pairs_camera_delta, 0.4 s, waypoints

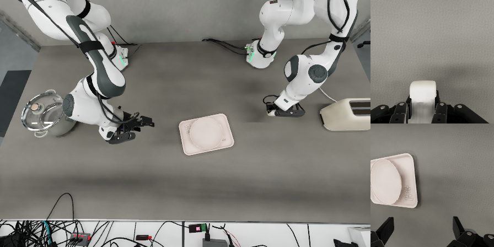R -191 20 775, 49 22 84, -86 26 43, 88. L 505 -71 904, 4 33 94, -100 -4 6, 33. Camera 937, -5 -34 -94

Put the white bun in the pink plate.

R: grip=+1 | L: position x=+4 y=-4 z=-4 rotation rx=-0.3 ry=+0.3 rz=-0.2 grip=-1
